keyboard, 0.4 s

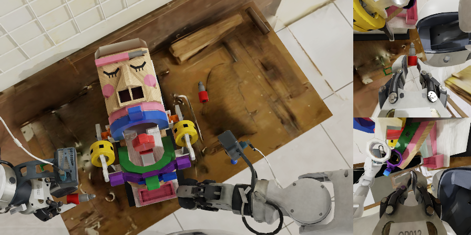R 7 925 96, -93 34 14, 33 94 -13, 0. L -211 947 83, 62 78 -6, 18 -22 -96, 23. Camera 1114, 0 97 26, 100 0 0

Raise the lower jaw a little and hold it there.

R> a23 f8 s2 i3 e1 l2 L> d3 r45 w13 k4 q3 l3 x15
